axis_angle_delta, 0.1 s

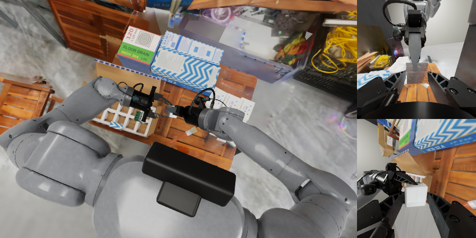R 254 109 192, 2 78 -63, 17 -62 -76, 44. L 252 124 183, 14 -95 -27, -98 -10 -14, 43. Camera 71 18 1021, 19 7 -98, 38 -92 1

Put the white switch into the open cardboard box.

right position: 0.0 0.0 0.0; rotation: -0.07 0.80 0.60 0.1; gripper: 0.0
left position: 0.0 0.0 0.0; gripper: 0.0
